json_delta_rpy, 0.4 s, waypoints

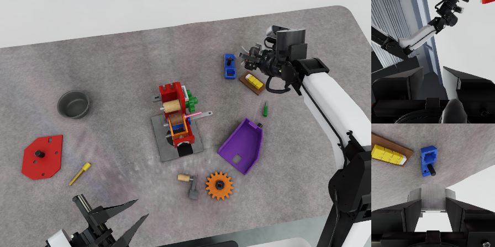R 584 -273 145, 70 15 -70, 18 91 38, 36. L 200 83 277, 43 -89 15, 87 46 19, 28. Camera 162 1 748, 38 -6 -92, -16 -99 0

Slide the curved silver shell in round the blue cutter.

{"right": {"position": {"x": -94.8, "y": 102.8, "z": 92.8}, "rotation": {"roll": 26.7, "pitch": 4.4, "yaw": 3.1}, "grip": 0.00}, "left": {"position": {"x": 0.0, "y": -0.1, "z": 0.0}, "rotation": {"roll": 0.0, "pitch": -0.1, "yaw": 0.0}}}
